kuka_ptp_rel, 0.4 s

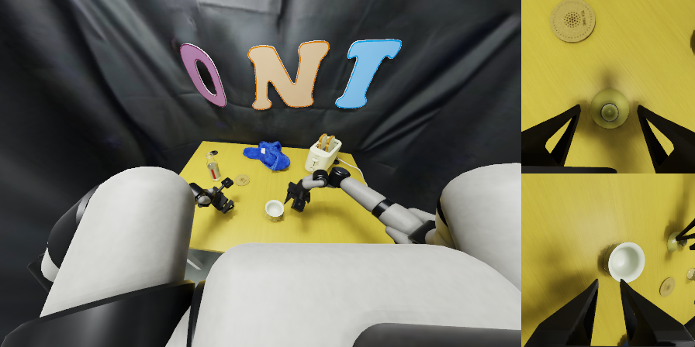R joints -13 38 -28 -100 -42 -47 -74, 430 -68 105, -11 39 -91, 35 87 33, 33. L joints -10 56 -32 -103 27 35 -19, 481 238 42, 38 -32 -87, -66 -75 -1, 89. Torso joints 700. Base. Camera 62 61 679, 70 0 -72, 1 -100 0

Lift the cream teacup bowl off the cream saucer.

R: PTP_REL {A1 2.09, A2 -3.54, A3 -0.66, A4 2.62, A5 -6.38, A6 -0.39, A7 1.91}
R: GRIP(34.4)
L: PTP_REL {A1 0.23, A2 9.15, A3 1.06, A4 -9.19, A5 7.65, A6 1.03, A7 1.95}
L: GRIP(89.8)
SET_base({forward 0.0, left 0.0, turn_left -0.06})
